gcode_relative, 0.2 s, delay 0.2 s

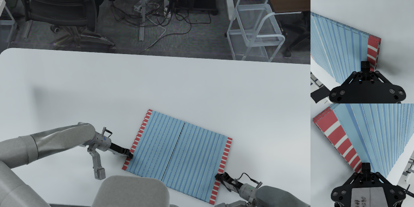R 266 -298 17, 50 55 -67, 45 49 74, 0. L 331 72 16, -5 -65 -76, 23 73 -65, 0. Camera -34 -47 1176, 48 2 -88, 6 -100 1

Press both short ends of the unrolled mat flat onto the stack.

T1 G91 G1 X-0.8 Y-10.5 Z22.4 A0.5 B-0.2 C0.3 S15.0
T2 G91 G1 X4.5 Y8.3 Z22.0 A-0.4 B-0.1 C0.0 S15.0
